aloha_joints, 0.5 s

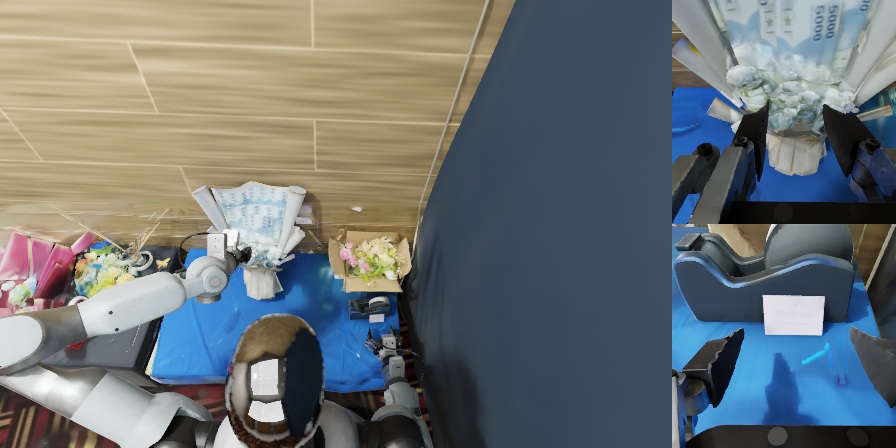R joints -97 70 34 117 17 -11 0, 410 -269 42, 91 9 -40, 10 -99 1, 76. L joints 92 37 -70 -124 -148 10 -49, 541 205 361, 73 -3 -69, -4 -100 0, 40. Camera -80 -64 1286, 62 -3 -79, 0 -100 3
[1.606, 0.648, -1.214, -2.165, -2.584, 0.181, -0.858, 0.43, -1.690, 1.224, 0.592, 2.041, 0.303, -0.195, -0.006, 0.83]

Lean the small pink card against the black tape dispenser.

[1.606, 0.648, -1.214, -2.165, -2.584, 0.181, -0.858, 0.44, -1.901, 1.204, 0.679, 2.222, 0.345, -0.175, -0.002, 0.82]
